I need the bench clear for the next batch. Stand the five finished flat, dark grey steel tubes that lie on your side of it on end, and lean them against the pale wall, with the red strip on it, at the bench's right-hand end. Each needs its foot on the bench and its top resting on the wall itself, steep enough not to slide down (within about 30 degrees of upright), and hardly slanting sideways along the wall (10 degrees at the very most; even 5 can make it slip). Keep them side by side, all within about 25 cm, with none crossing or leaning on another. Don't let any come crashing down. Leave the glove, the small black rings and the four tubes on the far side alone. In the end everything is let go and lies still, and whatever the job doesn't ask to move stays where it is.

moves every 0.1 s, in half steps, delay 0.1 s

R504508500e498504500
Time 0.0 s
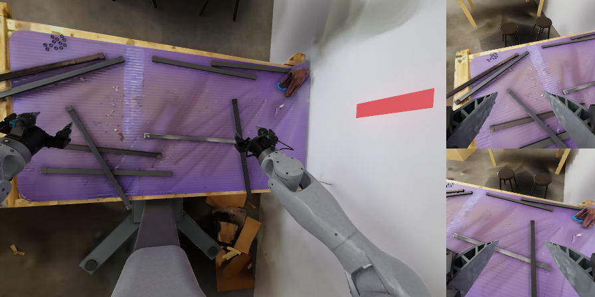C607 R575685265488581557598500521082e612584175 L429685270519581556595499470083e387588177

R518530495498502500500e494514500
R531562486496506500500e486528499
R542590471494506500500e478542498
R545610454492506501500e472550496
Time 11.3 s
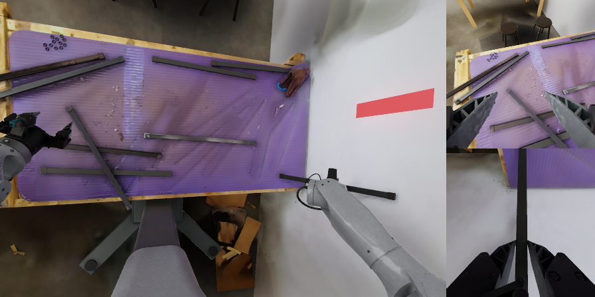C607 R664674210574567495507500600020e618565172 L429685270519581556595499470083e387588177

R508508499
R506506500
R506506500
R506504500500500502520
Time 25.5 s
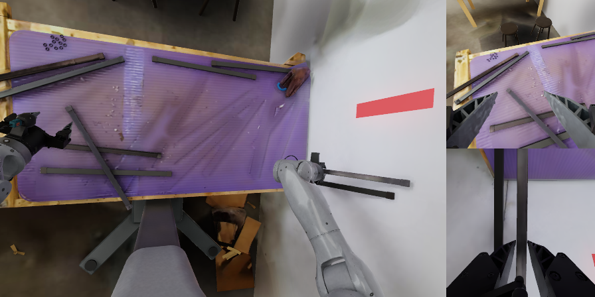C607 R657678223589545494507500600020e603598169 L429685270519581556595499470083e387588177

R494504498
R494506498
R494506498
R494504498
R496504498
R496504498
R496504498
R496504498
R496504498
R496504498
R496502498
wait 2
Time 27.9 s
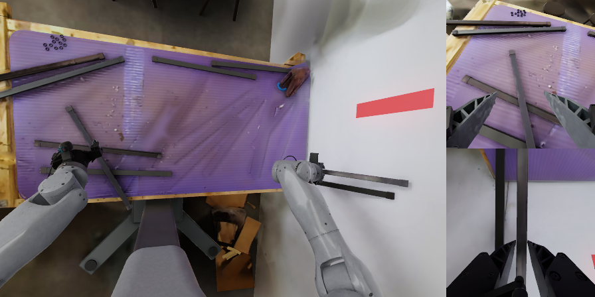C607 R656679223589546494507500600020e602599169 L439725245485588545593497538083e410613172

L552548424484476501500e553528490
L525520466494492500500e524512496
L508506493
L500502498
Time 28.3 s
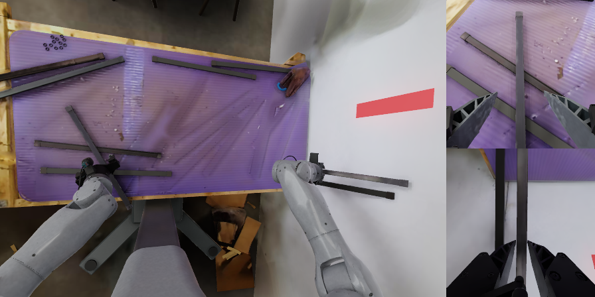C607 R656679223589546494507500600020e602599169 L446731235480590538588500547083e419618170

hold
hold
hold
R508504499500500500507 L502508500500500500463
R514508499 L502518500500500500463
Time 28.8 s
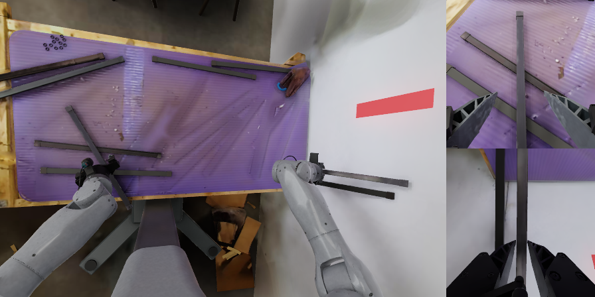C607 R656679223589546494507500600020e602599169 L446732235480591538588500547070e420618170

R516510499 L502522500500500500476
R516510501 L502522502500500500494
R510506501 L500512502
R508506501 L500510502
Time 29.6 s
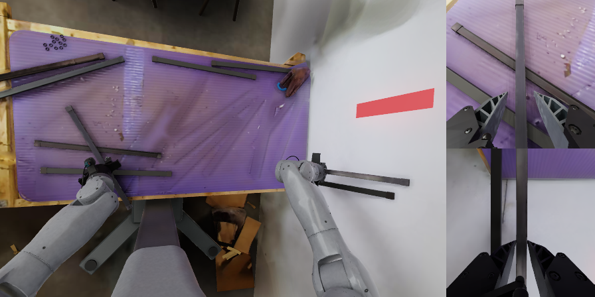C607 R661681223589545494507500600020e601600169 L446738235480591537588500547046e423620172

R506504500500500500520 L500506502500502500460
R504502498500500500520 L500502502500502500460
R500502500500500500512 L500500500500500500468
L500500500500500500481
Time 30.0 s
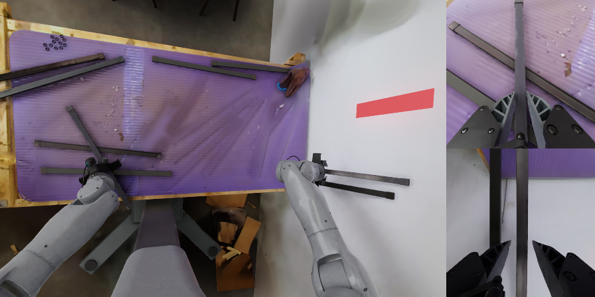C607 R662682223589545494507500600038e601600170 L446739235481591538588500547020e424620173

L500500500500500500481
L500500500500500500481
hold
R494500502 L500494500
R490498501 L500490500
R488496501 L498490500
R490496501 L498490500
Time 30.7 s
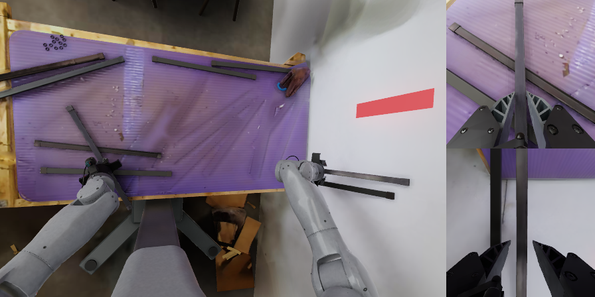C607 R660682223589546494507500600038e601600170 L447737235481591538589500546020e423620172

R494496498 L498490500
R494494498 L496490500
R498494498 L496494500
R500494498 L496494502
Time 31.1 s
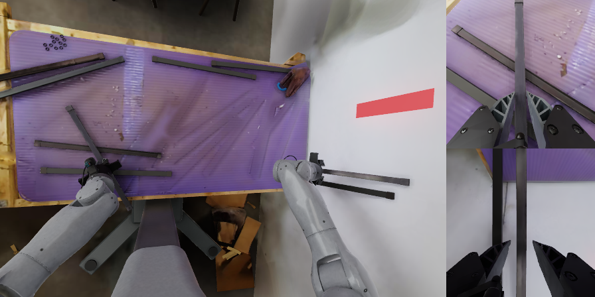C607 R658682223589546494507500600038e601600169 L447736235481591538589500546020e422619171

R500492498 L498492502
R496492498 L496490502
R496492498 L496490500
R496492498 L496490500
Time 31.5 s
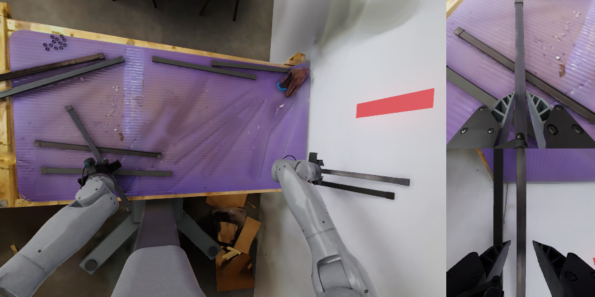C607 R656681223589546494507500600038e601600169 L447734235481591538589500546020e421619171

R498492498 L496490500
R498494498e497504492 L496490502
R502494498e495504492 L496494502
R498502496 L498498502
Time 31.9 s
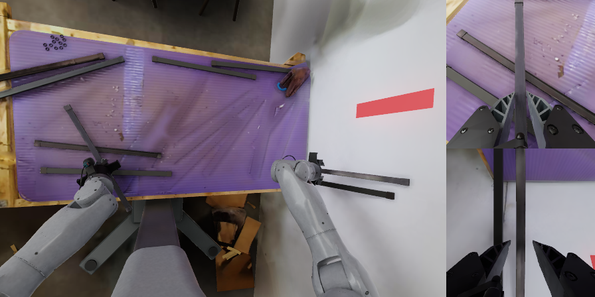C607 R656680224589545494507500600038e601600169 L447733235481591538589500546020e420618170

R498502496
hold
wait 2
R498502500e500500502
R489504513500500506500e503498508
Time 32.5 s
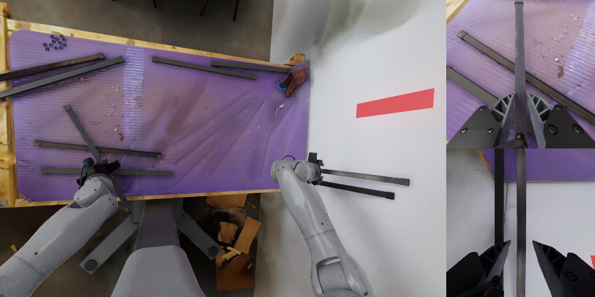C607 R655680223589545494507500600038e601600169 L446732236481591538589500546020e420618170

R476506530503500514500e505496516
R466502549503498518500e508492523
R457498564504496522500e512488531
R446496574504496528500e513484537
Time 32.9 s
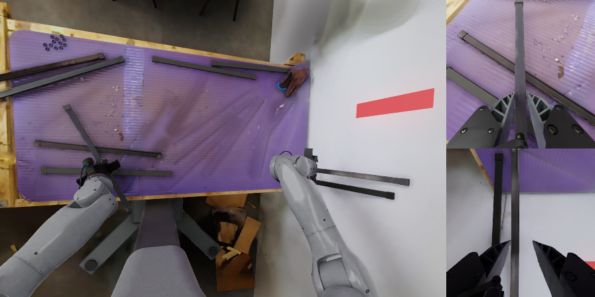C607 R647683230582557494507500600038e602599172 L446732236481591538589500547020e420618170

R434490581504494532500e515478541
R424484586505492534500e517474543
R416476585503490536500e517470543
R408468581501486538500e517466543
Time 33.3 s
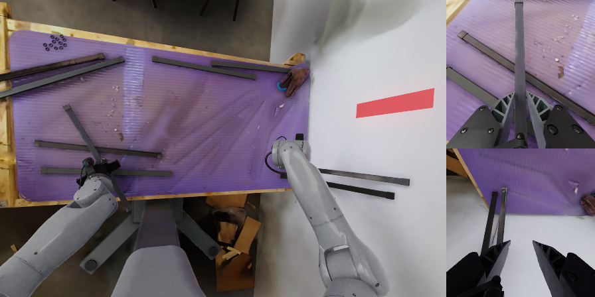C607 R630683245564577498502501600038e604595180 L446732236481591538589500547020e420618170

R402460576501484538500e517462541
R399454568501484538500e517460539
R396448556499482538500e517456537
R397440546497482538500e517454533
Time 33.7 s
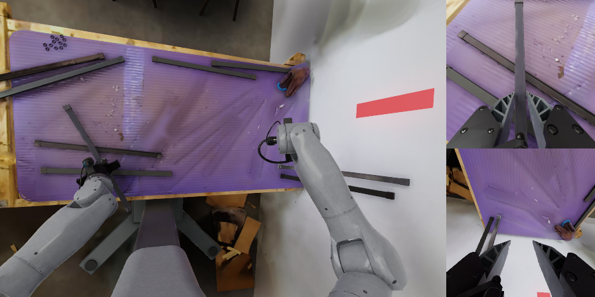C607 R606676256537593502490502600038e607589187 L446733236481591538589500547020e420618170

R400436534497482536500e516454527
R408432523497482534500e516454523
R413434511494480533500e515456517
R420434502494482531500e513458513
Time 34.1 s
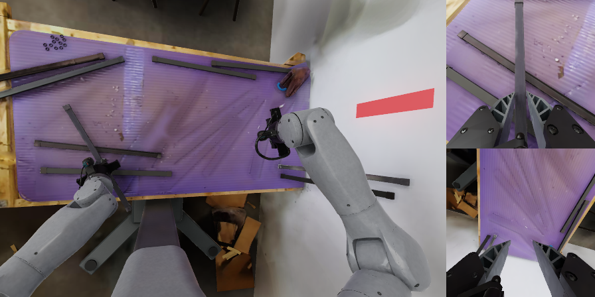C607 R584665260510599500476502597038e610581192 L446733236481591538589500547020e420618170

R427438496496484528500e513462509
R439442493496486524500e510466505
R451450490496490520500e508470503
R463458491497492516500e508476501
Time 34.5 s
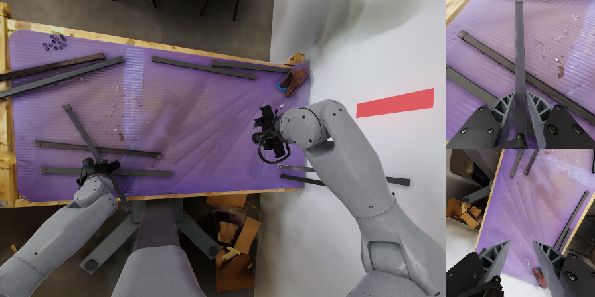C607 R569654258490599496466501594038e612575194 L446733236481591538589500547020e420618170

R477468492499494510500e506480500
R490480497498496506500e504488500
R498492500e502494500
R504498500
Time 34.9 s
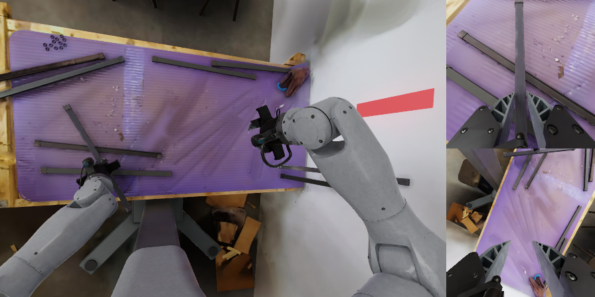C607 R565650257485599494463500593038e612572195 L446733236481591538589500547020e420618170

R504500500
R504498500
R504498500
R504498500
R504498502
R504498502
R504500500
R504500500
R504500500
hold
R504500500
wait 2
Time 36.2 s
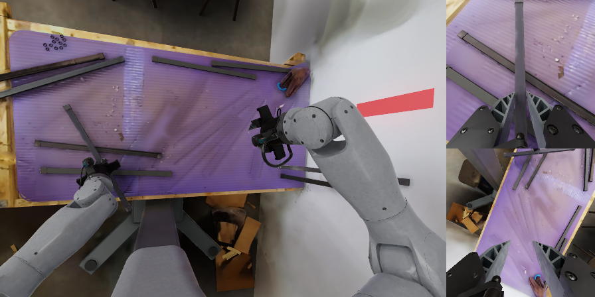C607 R566650256485599494463500593038e612572195 L446733236481591538589500547020e420618171

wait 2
L521492518504508498490e502502506
L585466568513528489490e506504526
L674426623526554478490e510506553
L749378653536580469490e516506577
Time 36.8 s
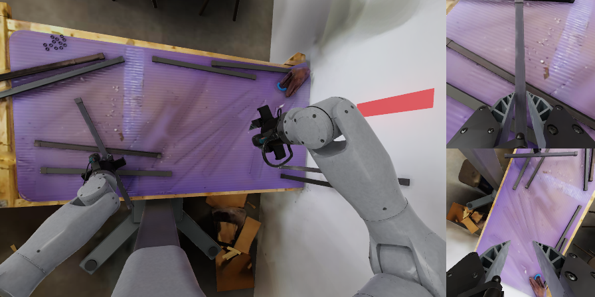C607 R566650256485599494463500593038e612572195 L462726247495588547595490528020e421619175

L666412595525554480490e512502553
L680388576529560484490e513498561
L741348552537592485490e517492585
L688370542529566484490e515492567
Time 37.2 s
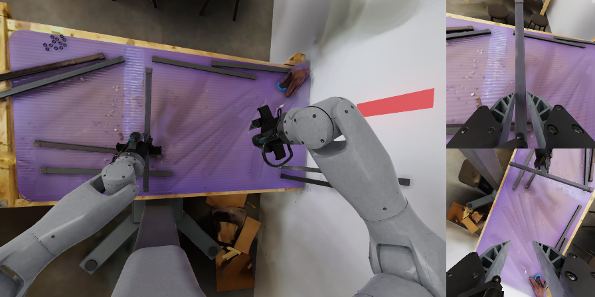C607 R566650256485599494463500593038e612572195 L498707262529577556596478482020e423619186

L663374507527566492490e513486569
L678368462532590502490e514476583
L688342443538598501490e522468597
L627384432535582509490e516466583
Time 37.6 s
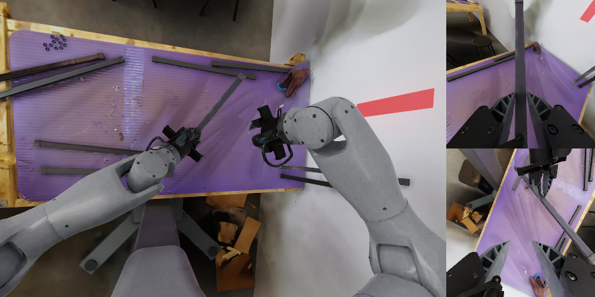C607 R566650256485599494463500593038e612572195 L540676259566563541562486422020e427615203

L575428434527562512490e513470563
L541458459517536507490e507478540
L515482483506514504490e503490516
L504496496
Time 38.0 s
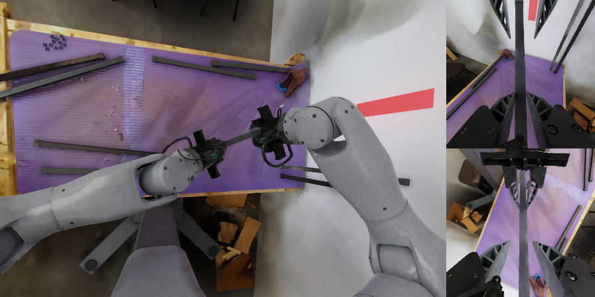C607 R566650256485599494463500593038e612572195 L549667250572563529537500407020e429611213

L504498498
L504496500
L502496500
hold
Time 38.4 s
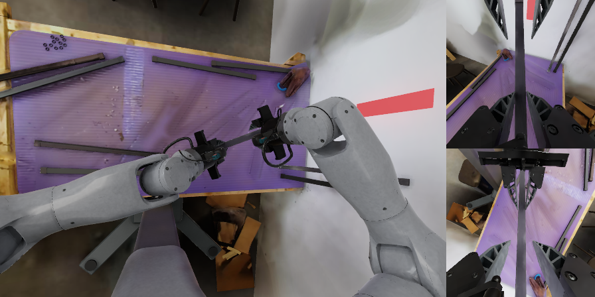C607 R566650256485599494463500593038e612572195 L550667250572564528537500407020e429611213

hold
R502504500 L500494500
R504508500 L498492498
R504510500 L496490500
R504510500 L496492500
R504510500 L496490500
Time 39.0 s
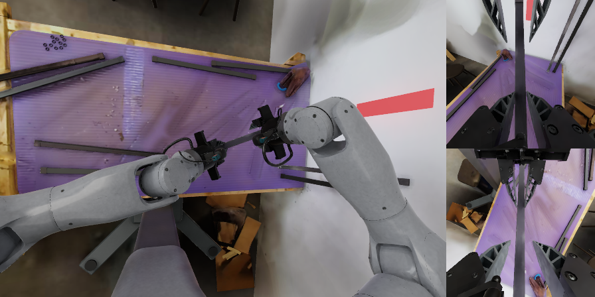C607 R567651257485599494463500593038e612572195 L549665250572563528537500407020e428610213

R502512500 L496492500
R502512498e500490504 L496490500
R498510498e500488506 L496494500
R502504502 L496492502
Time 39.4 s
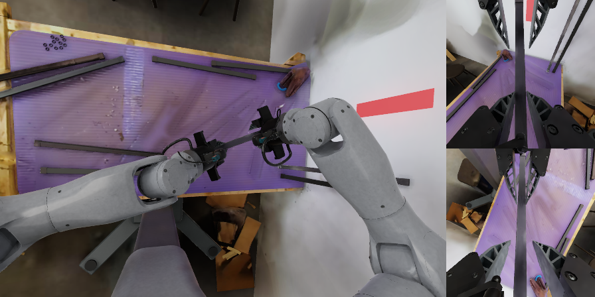C607 R567653257485599494463500593038e612571195 L549664249572563528537500407020e427610213

R504504504 L496492502
R504508502 L496490500
R504506500500500500461 L498494500
R500504498500500500461
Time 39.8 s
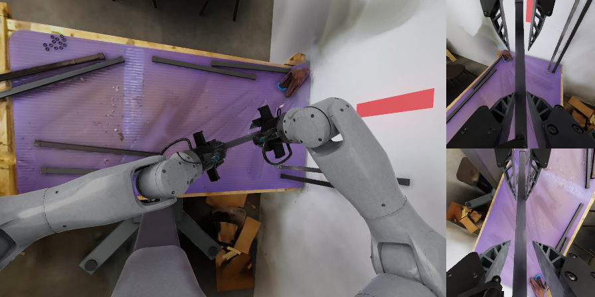C607 R568654257485599494463500593025e612571195 L548663249572563528537500407020e427610213

R500502498500500500475
R500502498500500500481
R500502498500500500481
R498502500500500500481
R498502500 L500498498500500498537
L500498498500500498537
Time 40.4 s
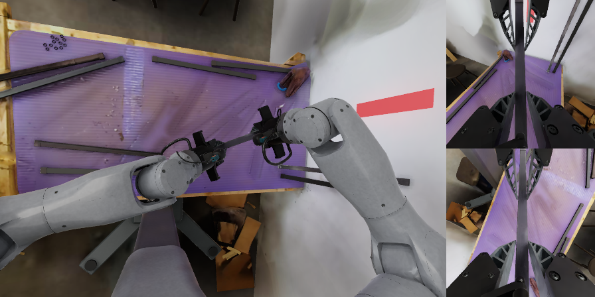C607 R568654257485599494464500593020e612571195 L548662249572563529537500407025e426610213

L500502500500500500530
L496506500500500502510
L496506500
L498504500
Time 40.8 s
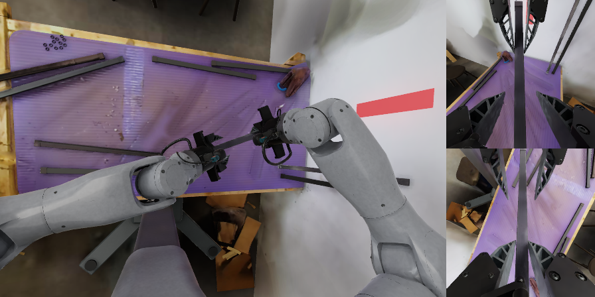C607 R568654257485599494464500593020e612571195 L548662249572563529537500407055e426610213

L498504500
L498504500
L498504500
L498504500
L498504500
L498504500
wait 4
R538516503501510492490e503500492
R644556501506530469490e512498469
R783588478509552441490e519490440
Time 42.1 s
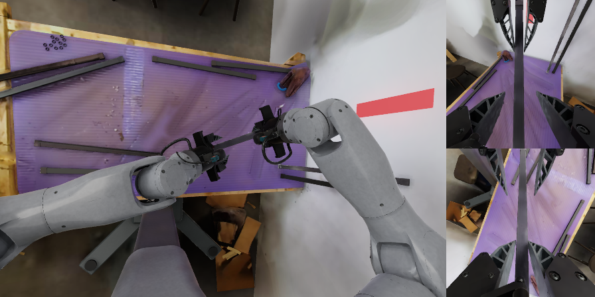C607 R578659259493600499471499596020e613571193 L548662249572563529537500407055e426610213

R718562467503538456490e516490453
R763540427502536444490e516482449
R843510401508536419490e517472440
R769496401499528440490e514472453
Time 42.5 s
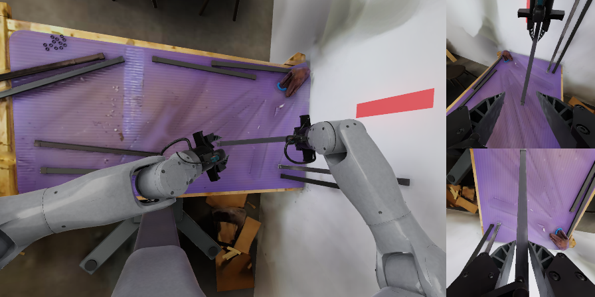C607 R637669250539592502499498600020e616569185 L548662249572563529537500407055e426610213

R705468404494516452490e509474465
R661460435499508458490e506480475
R614468443498510472490e505482484
R529490482500502494490
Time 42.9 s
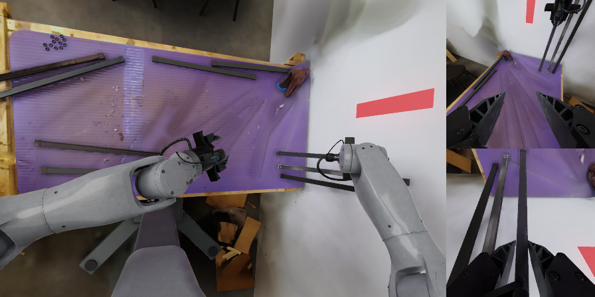C607 R667664236561579496507500600020e617565179 L548662249572563529537500407055e426610213

R506496498
R506492500
R506492500
R506494498
R508494497
R508494497
R508494497
R508494497
R508494497
R506494498
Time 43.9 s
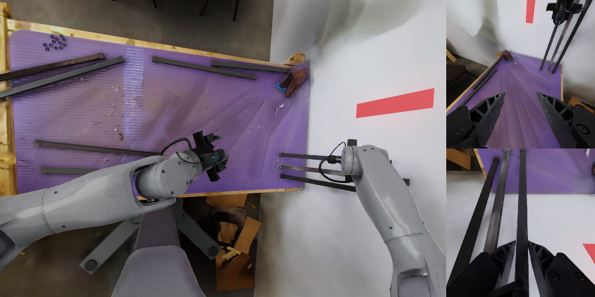C607 R668664235561579496507500600020e617565178 L548662249572563529537500407055e426610213

R504496500
hold
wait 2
L496508504e500500500
L481534516500500504500e496498500
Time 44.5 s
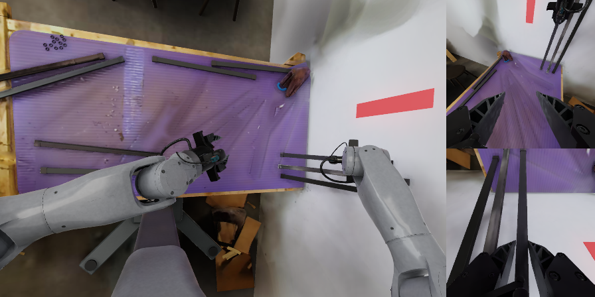C607 R668663235561579496507500600020e617564178 L548663250572563529537500407055e426610213

L458570525503502510500e490498499
L431604535505506516500e486496497
L403630538506510520500e482494495
L372650534506512526500e477494494
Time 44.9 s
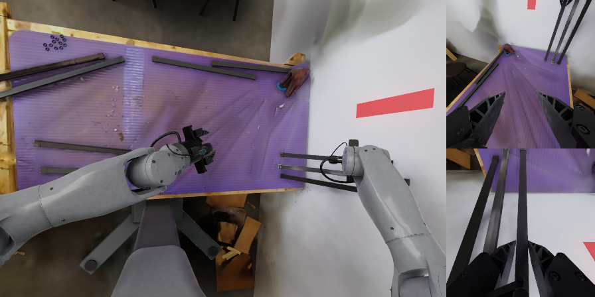C607 R668663235561579496507500600020e617564178 L536681256569567528532507405055e424609212

L341660522504516532500e475492494
L314662506499522536500e475492494
L291654492495526539500e475492494
L274638479493526541500e477492492
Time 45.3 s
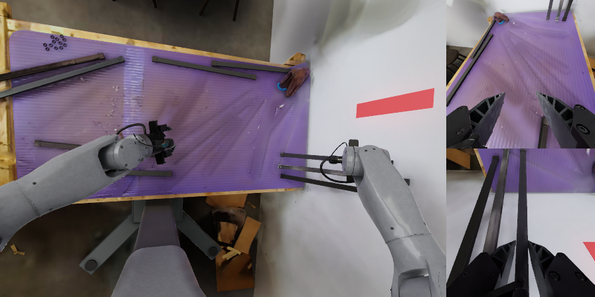C607 R668663235561579496507500600020e617564178 L502712257555581518513513402055e419608211

L269616466489526541500e477492492
L280590457485524539500e481492493
L306564457485520533500e486494495
L351540463486514525500e490496497
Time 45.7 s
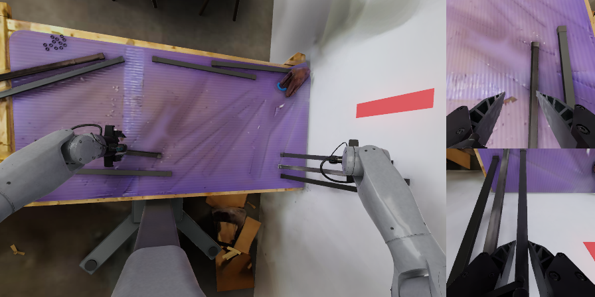C607 R668663235561579496507500600020e617564178 L459731249534594502492505400055e415606210

L408520477491508517500e494496498
L465506491496504506500e498498500
L494500498
hold
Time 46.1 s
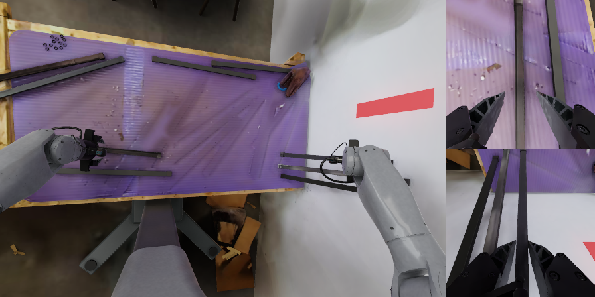C607 R668663235561579496507500600020e617564178 L447734245527596497488500401055e414606209

hold
hold
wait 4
R506506500500500500507 L502510500500500500490
R514510499 L502520500500500500490
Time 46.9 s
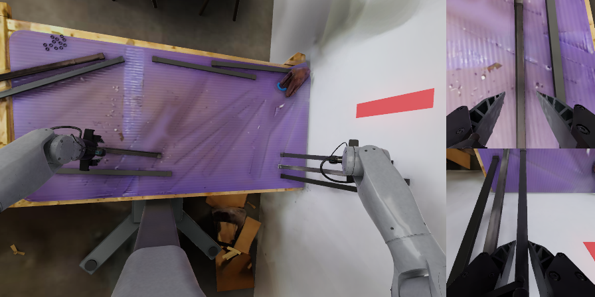C607 R669663235561579496507500600020e617564178 L447734246527596497488500401052e415606209

R510512499 L502520498500500500494
R504516502 L500520496
R502518502 L498520498
R504518500 L500520498
